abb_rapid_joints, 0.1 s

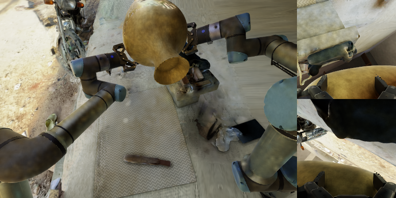R joints 76 -80 100 -149 -28 -83, 670 -258 419, 49 79 -37, -80 24 -54, 88. L joints 53 -56 76 -179 -120 41, 684 -40 406, 36 -88 -31, 86 18 47, 87. Camera -9 -1 925, 60 -4 -80, -25 -96 -14
T_ROB_R: MoveAbsJ [76.1,-79.9,99.8,-149.1,-28.3,-82.8], vmax, fine, tool0;
T_ROB_R: g_MoveTo 87.6;
T_ROB_L: MoveAbsJ [52.8,-56.4,75.7,-178.8,-119.8,40.7], vmax, fine, tool0;
T_ROB_L: g_MoveTo 87.3;

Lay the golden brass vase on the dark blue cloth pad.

T_ROB_R: MoveAbsJ [75.3,-79.9,99.3,-147.8,-27.4,-84.3], vmax, fine, tool0;
T_ROB_R: g_MoveTo 87.5;
T_ROB_L: MoveAbsJ [52.2,-55.7,74.3,-178.7,-119.6,40.7], vmax, fine, tool0;
T_ROB_L: g_MoveTo 87.0;
